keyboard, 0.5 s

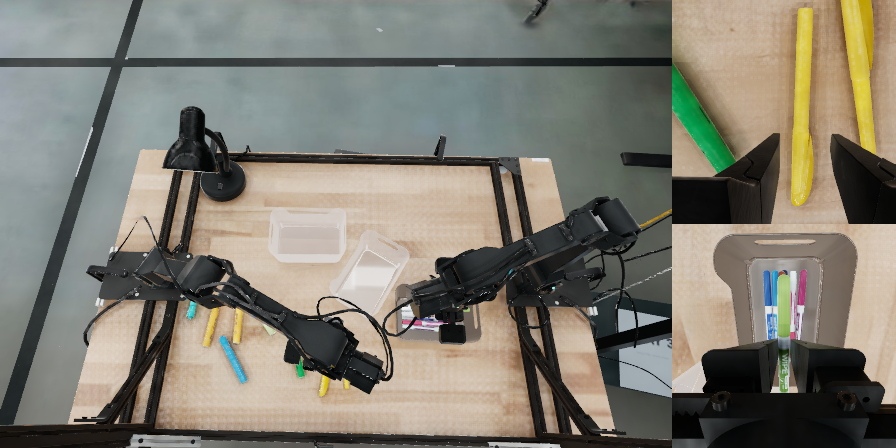R 242 907 226, 0 100 0, -5 0 -100, 9. L -14 974 118, -1 100 1, 98 1 -18, 25. Camera 1023, 0 90 43, 100 -1 0

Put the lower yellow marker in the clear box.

R> f52 s1 x9 L> f29 s2
